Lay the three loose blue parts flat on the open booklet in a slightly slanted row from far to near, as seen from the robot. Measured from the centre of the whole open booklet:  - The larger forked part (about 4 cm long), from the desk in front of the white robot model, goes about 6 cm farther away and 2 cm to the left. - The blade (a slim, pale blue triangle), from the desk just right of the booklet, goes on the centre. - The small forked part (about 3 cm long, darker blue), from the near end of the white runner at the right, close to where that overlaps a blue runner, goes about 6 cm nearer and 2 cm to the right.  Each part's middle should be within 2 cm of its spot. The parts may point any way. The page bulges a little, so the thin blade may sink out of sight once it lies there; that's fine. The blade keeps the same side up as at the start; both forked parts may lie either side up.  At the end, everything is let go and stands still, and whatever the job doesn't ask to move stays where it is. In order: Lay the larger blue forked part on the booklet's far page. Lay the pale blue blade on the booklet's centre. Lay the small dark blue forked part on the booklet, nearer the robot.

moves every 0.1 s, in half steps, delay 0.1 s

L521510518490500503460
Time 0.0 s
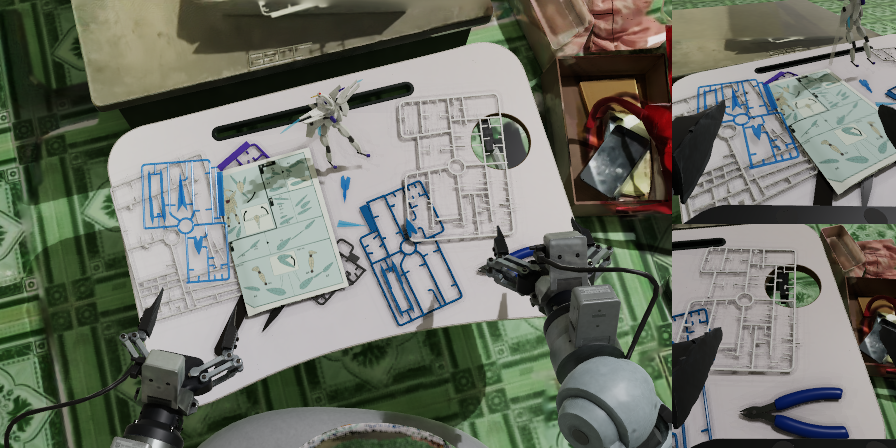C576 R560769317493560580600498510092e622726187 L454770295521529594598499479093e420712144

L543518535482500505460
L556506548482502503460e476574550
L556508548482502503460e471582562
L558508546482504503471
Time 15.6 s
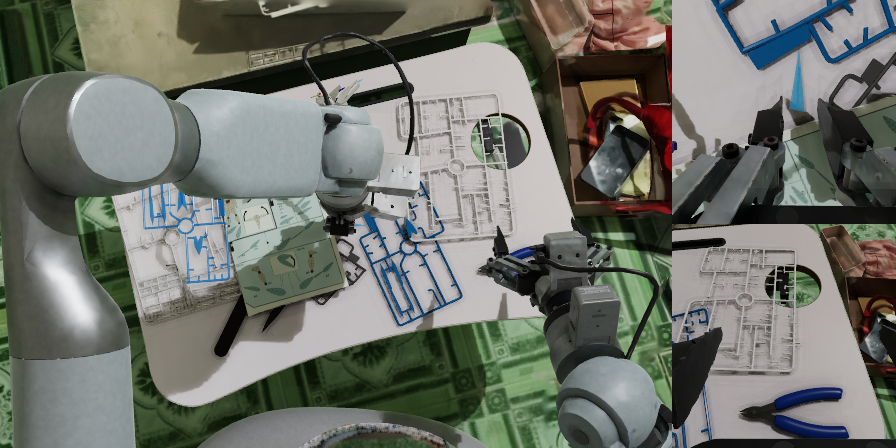C576 R560769317493560580600498510092e622726187 L499800324501600499490500401021e444654304

L500510502
L500506502
L500506504
L500508502
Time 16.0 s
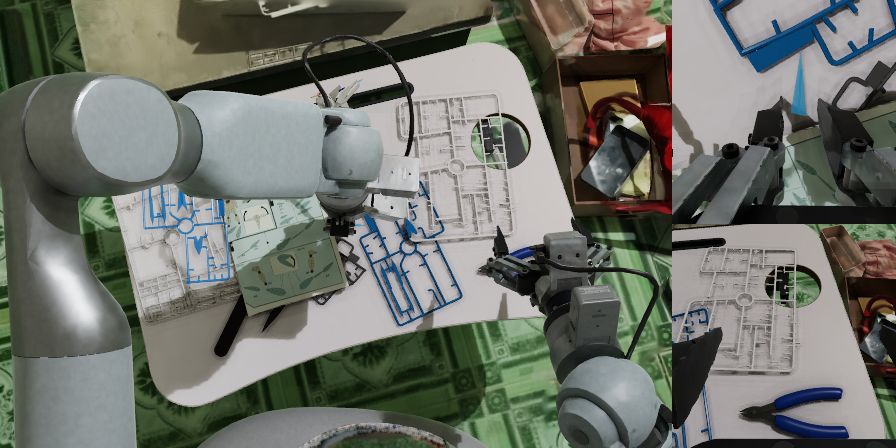C576 R560769317493560580600498510092e622726187 L499802324501600499490500401021e445655304

L500500500
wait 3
L500504500
L500506500
L500506500500500500486
L500506500500500500486
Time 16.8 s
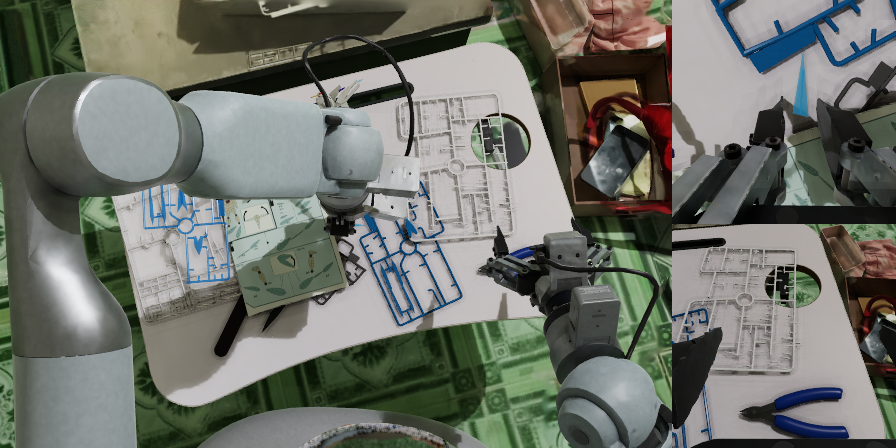C576 R560769317493560580600498510092e622726187 L499802324501600500490500401018e445655304

L500506498500500500491
hold
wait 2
L498492498
L498482498
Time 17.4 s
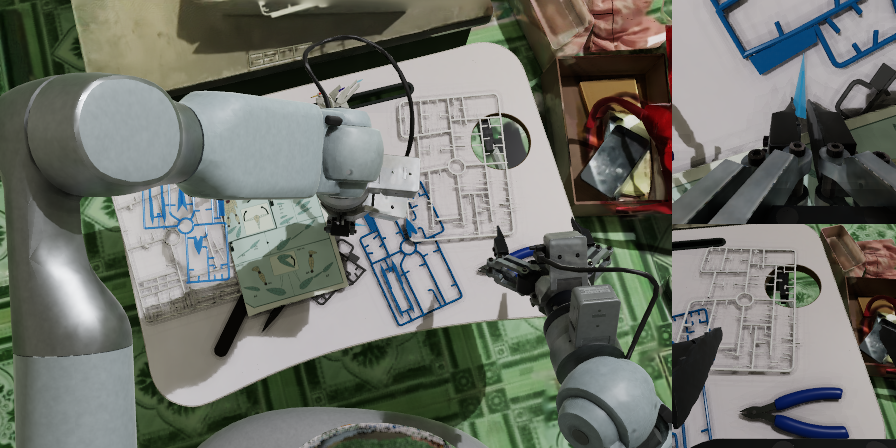C576 R560769317493560580600498510092e622726187 L499802324501600500490500401007e445655304

L498470500
L500464500
L504476500
L502490498
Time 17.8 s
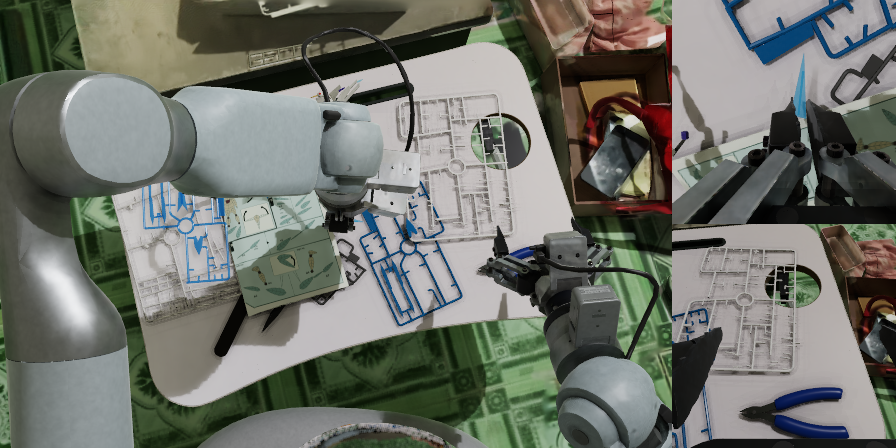C576 R560769317493560580600498510092e622726187 L498797325501600500490500401007e444652303

L500498496
hold
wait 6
L472498498
L442496496
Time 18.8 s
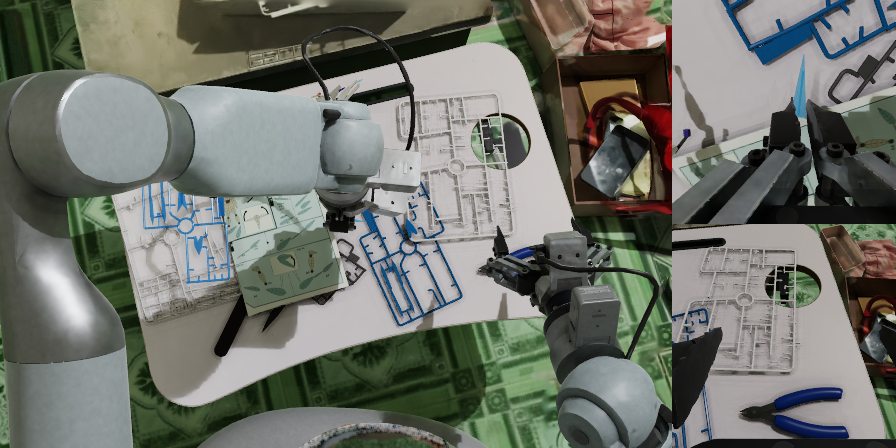C576 R560769317493560580600498510092e622726187 L498796324501600500490500401007e443651302

L421500496
L427502491
L439500493
L464500497
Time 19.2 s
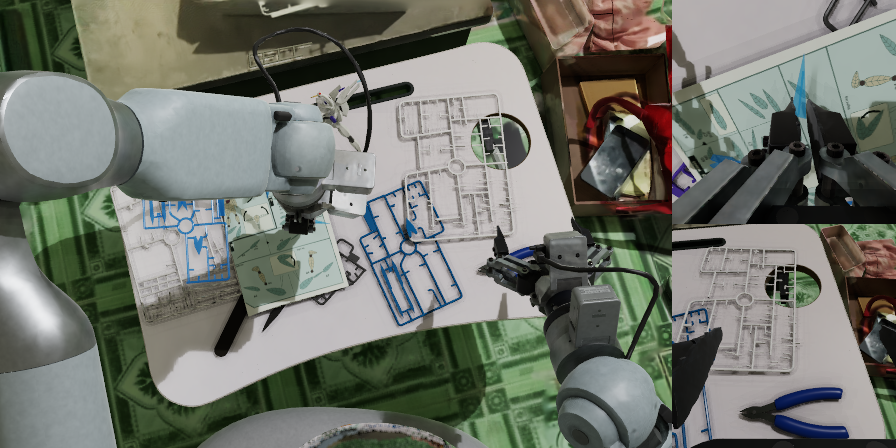C576 R560769317493560580600498510092e622726187 L484796323501600500490500400007e434648301

L472504496
L470508496e496492496
L466508499e496492496
L474506500
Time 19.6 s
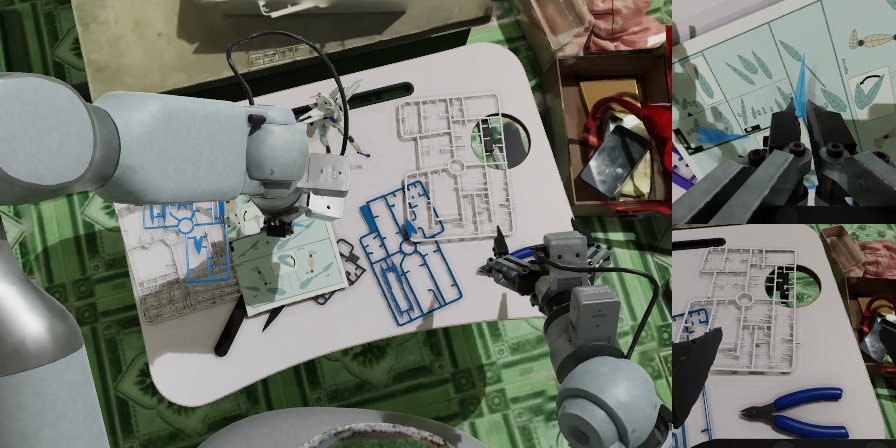C576 R560769317493560580600498510092e622726187 L478796323501600500490500401007e431646299

L480506500
L486504501
L490506501
L490510501
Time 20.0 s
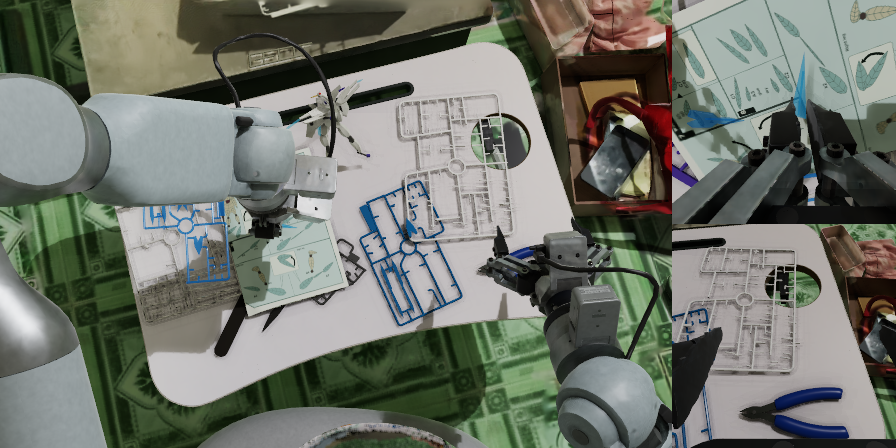C576 R560769317493560580600498510092e622726187 L475797322501600500490500400007e430646299

L488516501
L488516501
L492510503
L496504504
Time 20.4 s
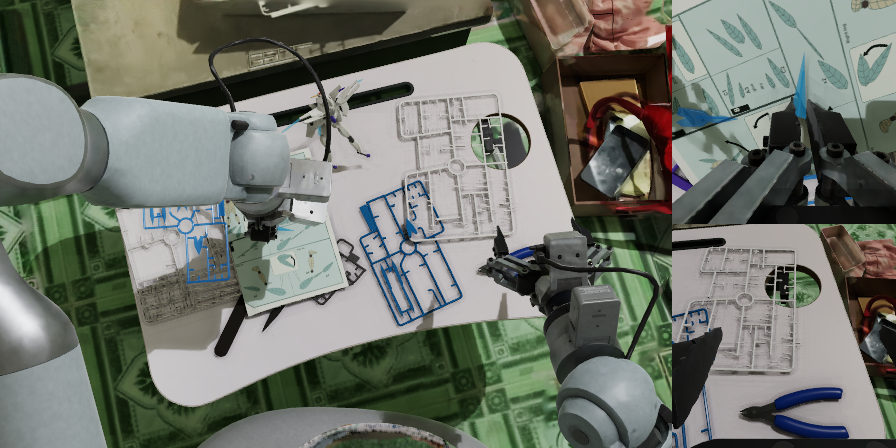C576 R560769317493560580600498510092e622726187 L473799322501600499490500401007e429647299

L498502504
L496502504
L496502504
L498502502
hold
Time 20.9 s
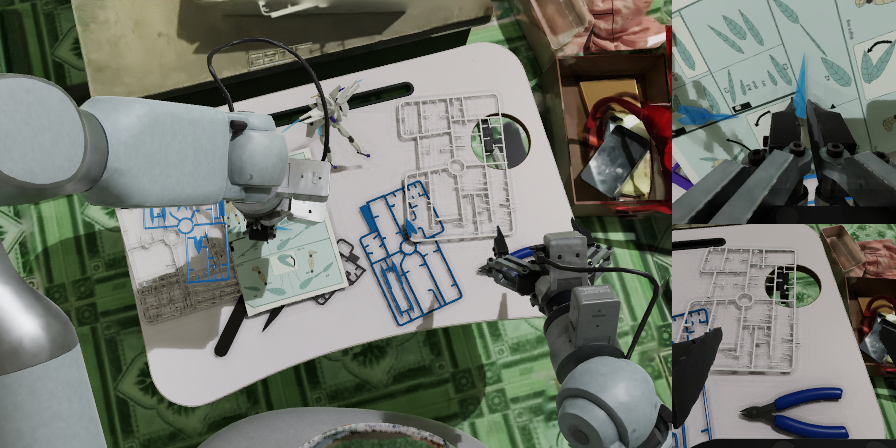C576 R560769317493560580600498510092e622726187 L473800322501600500490500401007e429647299

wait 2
L500500500500500500510
L500500500500500500510
L500500500500500500508
hold
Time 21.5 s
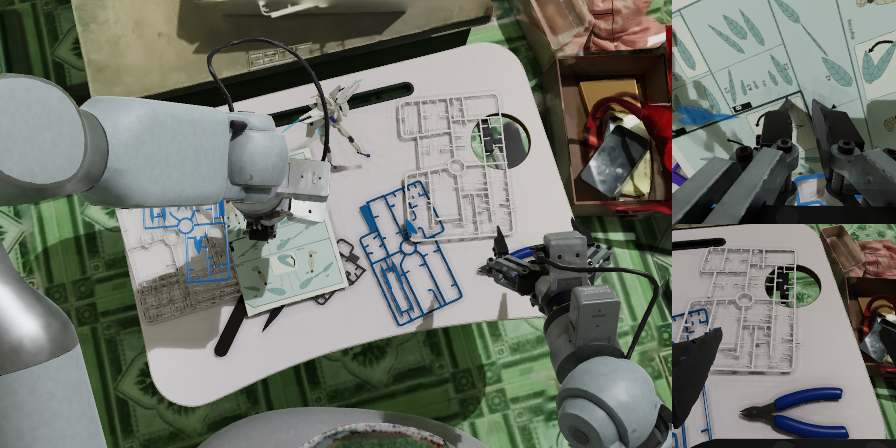C576 R560769317493560580600498510092e622726187 L473800322501600500490500401015e429647299

hold
hold
hold
R480512504486496497460 L496480500
R460524505471492494460 L494458500
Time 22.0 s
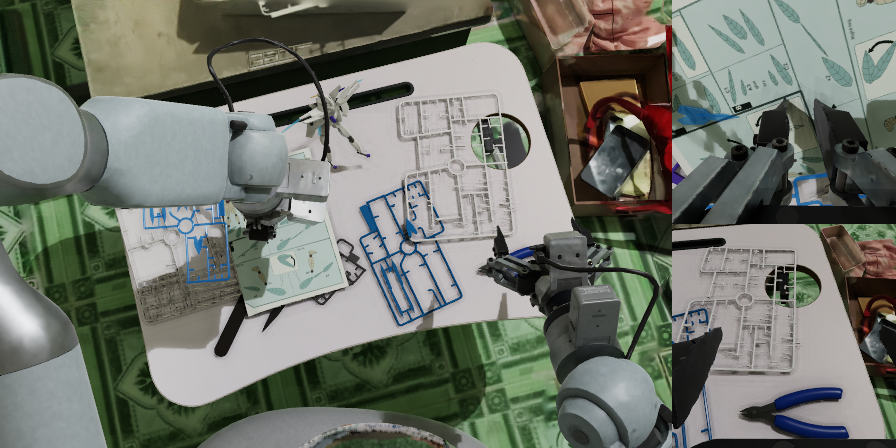C576 R559770317493562578599498510089e622726190 L473799322501600500490500401016e428646299

R449518514469490494460e536492654 L478450496500494498500
R451520516469490490460e548454679 L459452491500486496500
R459520517469488486469 L451466488502476494500
R455522515469488490480 L455478487503470490500e449474466
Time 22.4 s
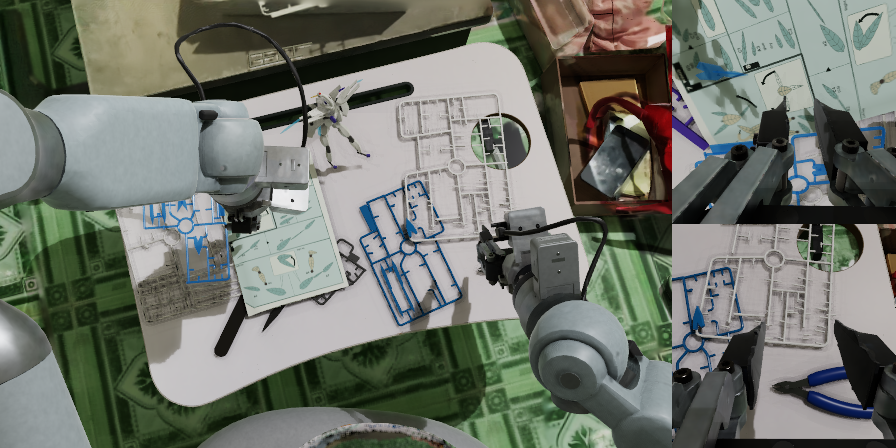C576 R549776317492580560599497517036e625725217 L467790323504600501497502400016e421640294

R457522517469490490492 L455486483501468490500e451478466
R457524517467490490500e479444646 L451486488501470492500
R457524519469490490500e471436641 L453486490503470490500
R463524521469490488500 L455486489503468490500
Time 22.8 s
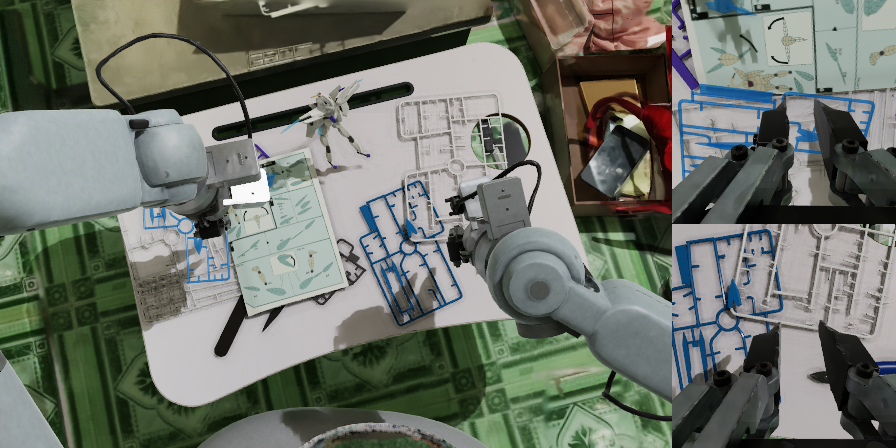C576 R538781318492593537597498526023e623716247 L457787322510599506520503402016e409636286

R463528517467490488500 L457486487501468488500e447488456
R465530519469492488500 L457484487503468488500e452488453
R467534519469492488500 L453484490503468490500
R471534518469492488500e403330620 L459486487501470490500
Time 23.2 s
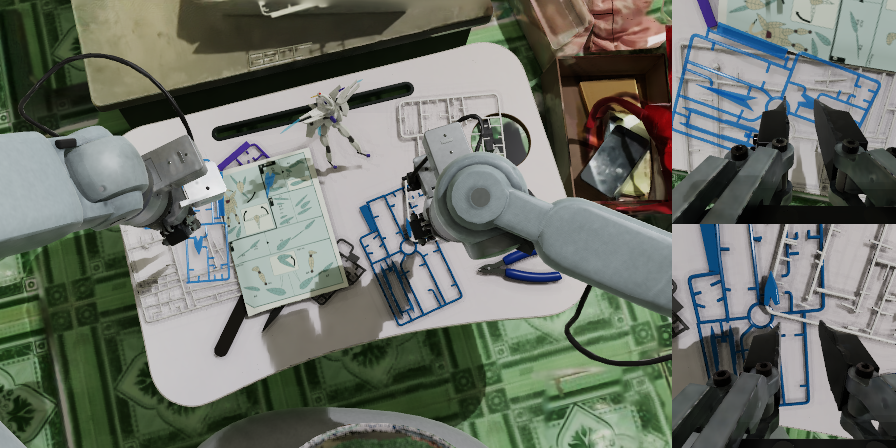C576 R528787319495599512594501533023e612700271 L448784320516598512543503410016e398635277

R496520520483496489500e429372576 L477492494502482494500
R512518525497500490500 L479492494502484494500
R494526506 L475490494501480492500
R482526501 L473492492502480494500
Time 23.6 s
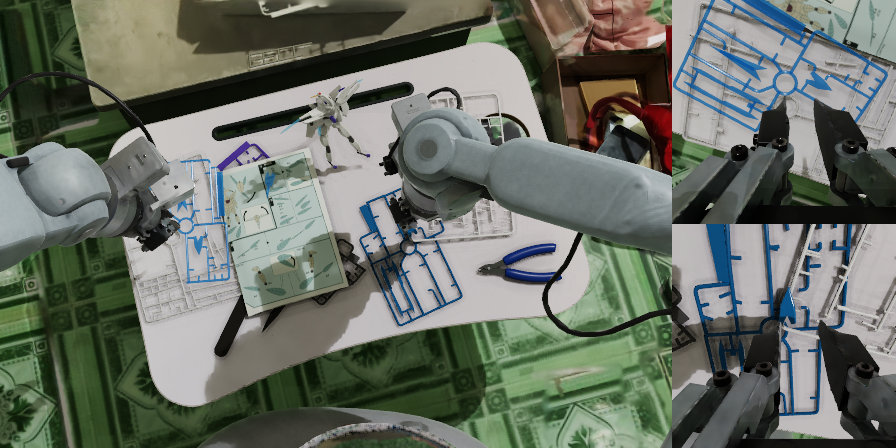C576 R524792321500600501593500536023e600681285 L441782320519597516557502418016e389635269

R490516501e477480516 L488494495502490496500
R498508500e481466511 L492494495502492496500
R504500504 L490494495502490496500
L490496495500490496500
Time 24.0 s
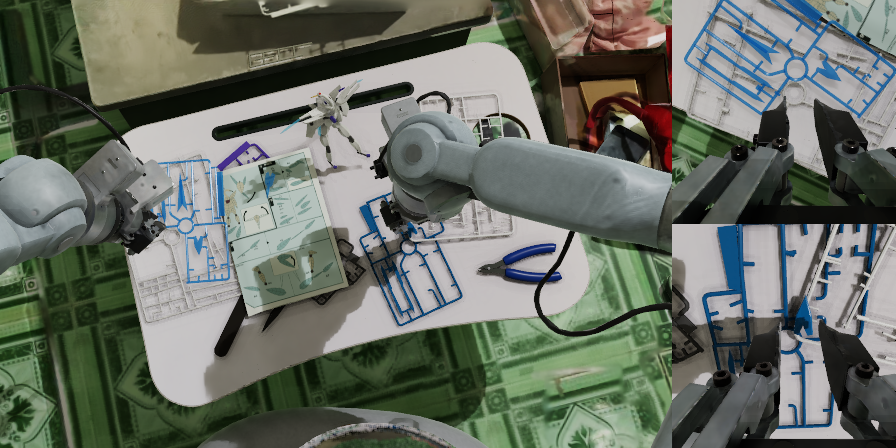C576 R522795321500600500593500536023e596679288 L437781319520596519564502424016e385636263

L490494497500490496500
Re486470507 L490494497500490496500
Re485464509 L490496495502492496500
R504498504 L492496495502494498500
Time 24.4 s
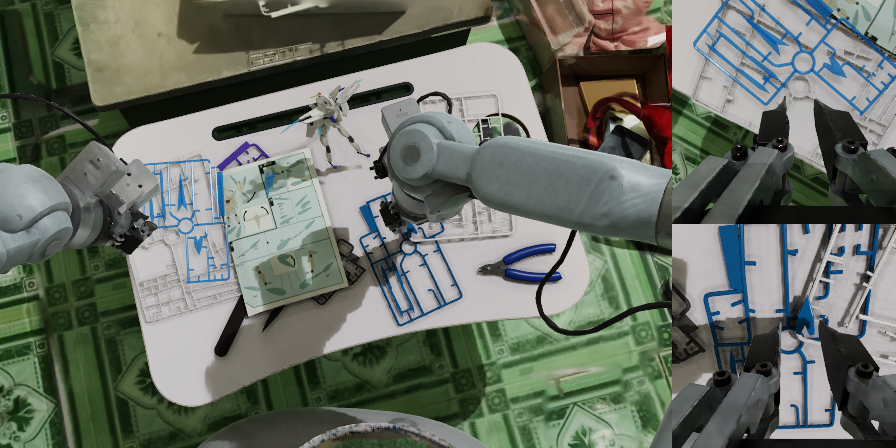C576 R522795321499600500593501536023e595677288 L435780319521596521569500428016e382637260

L498498496
L504498498e491508493
L504500498e492508495
L506498500
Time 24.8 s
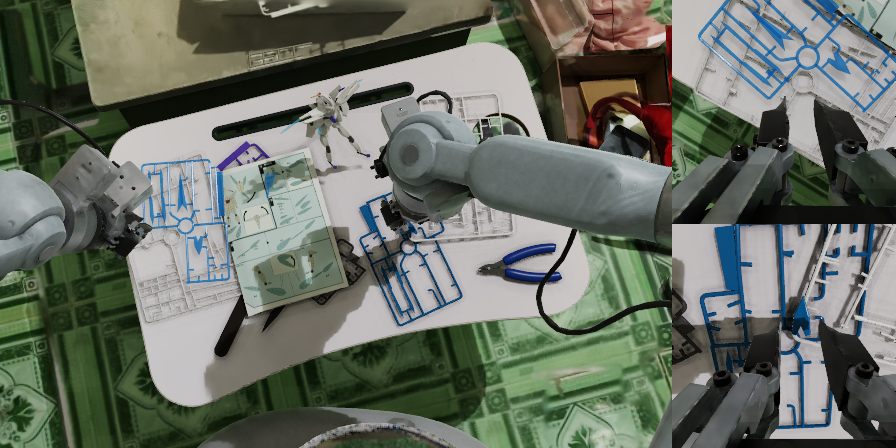C576 R523795321500600500593500536023e594675289 L433780318521595522571500430016e380637257

L504498500
hold
hold
hold
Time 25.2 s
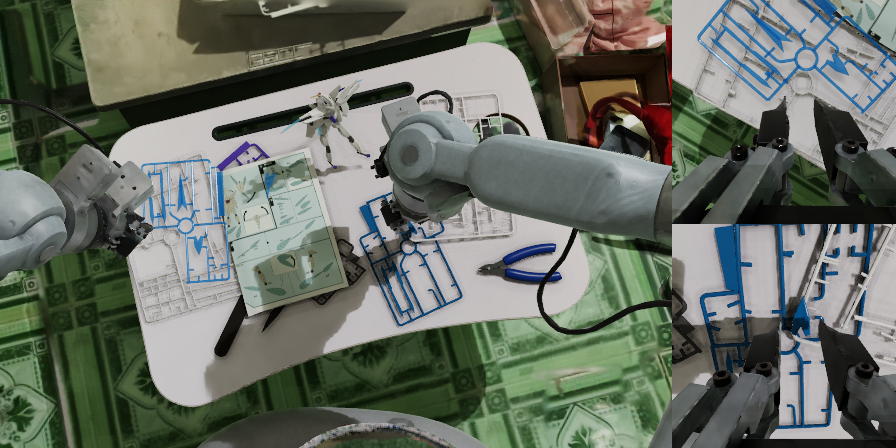C576 R522795321500600500593500536023e594674289 L434779318521595522571500430016e380638257

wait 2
R502506498
R502512498
R504510498
R504512496e488486505
R502514498e484482507
R506508500
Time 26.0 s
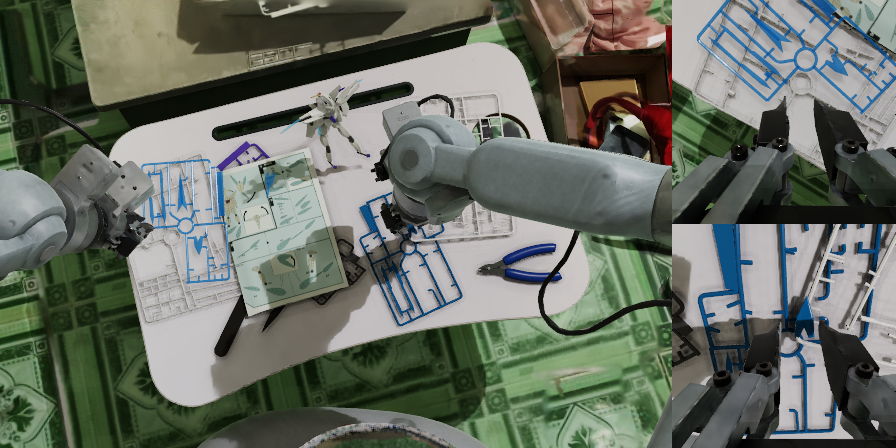C576 R522797321499600500593501536023e593674289 L434779318521595522571500430016e380638257

R504508502
R502512502
R500510500e486488505
R500510498e484484507
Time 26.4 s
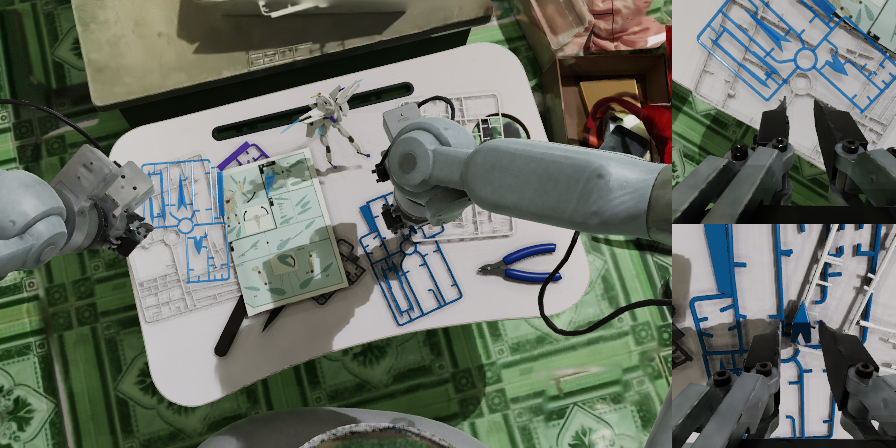C576 R523799321500600500593500536023e592673290 L434779318521595522571500430016e380638257

R500500500
R500500500
hold
hold
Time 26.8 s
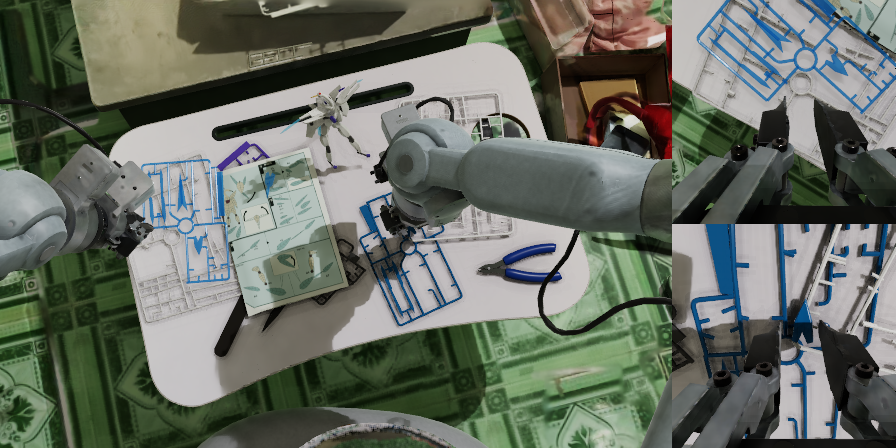C576 R522799321500600500593500536023e590671291 L434779318521595522571500430016e380638257

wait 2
R500500500500500500485
R500500500500500500485
R500500500500500500490
hold
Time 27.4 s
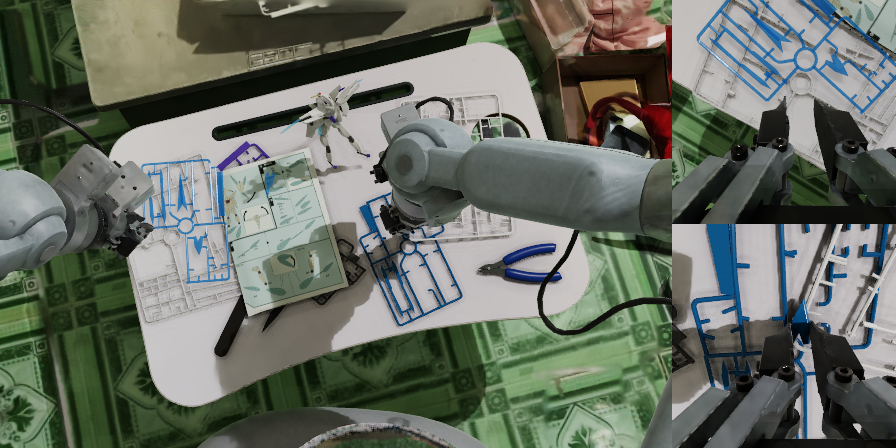C576 R522799321500600500593500536011e590671291 L434779318521595522571500430016e380638257

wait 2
R500494500
R500486500
R500474500
R500464500e500462496
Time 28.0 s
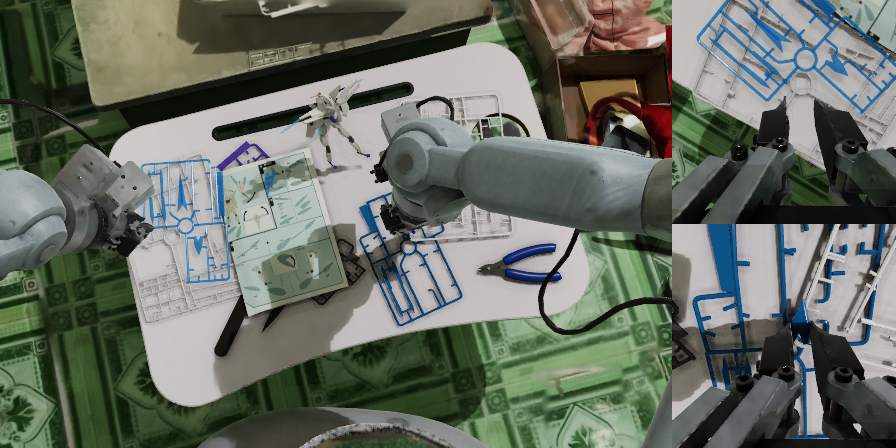C576 R523798321500600500593500536011e590670291 L434779318521595522571500430016e380638257

R498474502e496470498
R500490502
hold
hold
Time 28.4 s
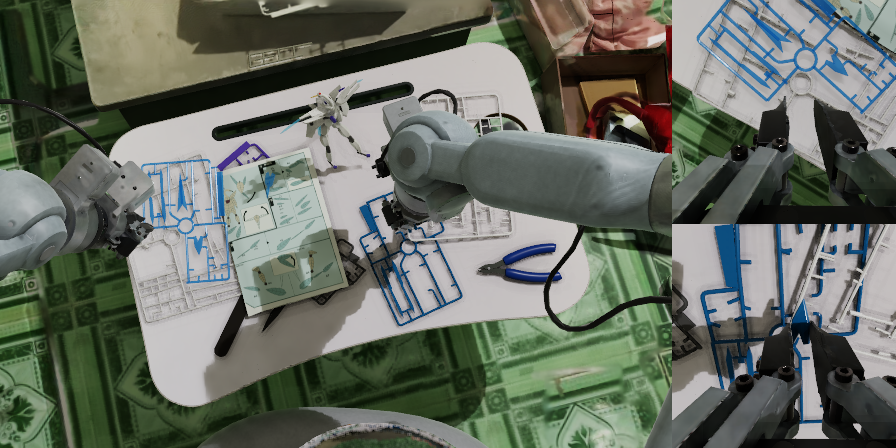C576 R523794321500600500593500536011e589666290 L434779318521595522571500430017e380638257

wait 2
R471498490
R442496478
R428494473
R428494473
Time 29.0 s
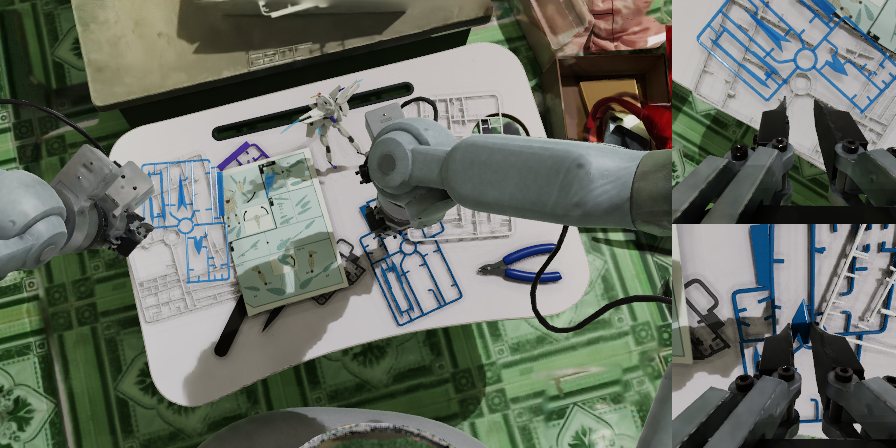C576 R516793318500600500594500535011e585666292 L434779318521595522571500430017e380638257

R438496477e481540511
R438498477e487556511
R430500471
R430498475
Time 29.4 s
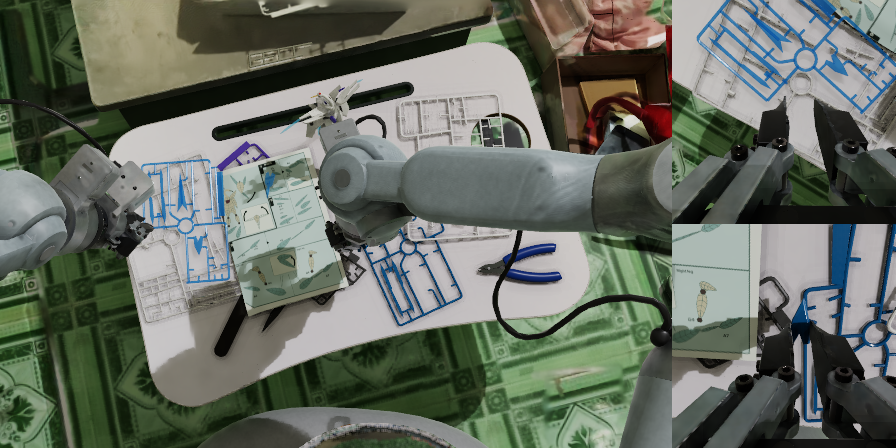C576 R505793314501600500593499536011e580671295 L434779318521595522571500430017e380638257

R434500477e475558508
R438500479e480576505
R436502475
R459498487
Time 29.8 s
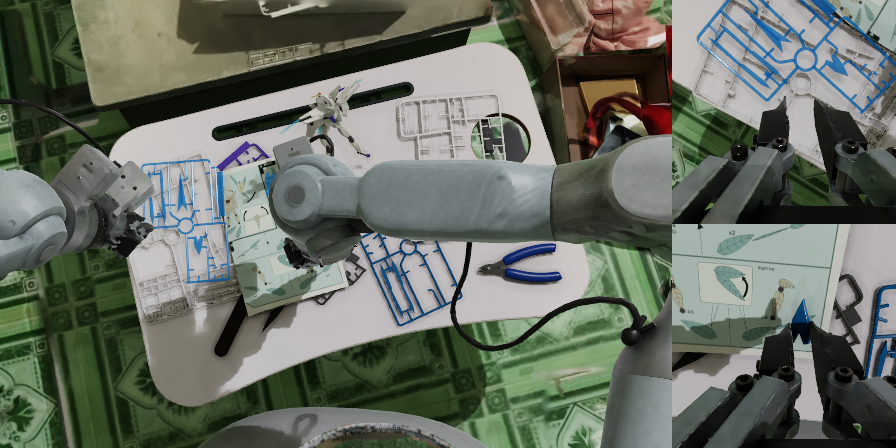C576 R490793308501600500593499536011e573682297 L434779318521595522571500430017e380638257

R473508492e494552496
R475516494e496566494
R471518486
R477510494
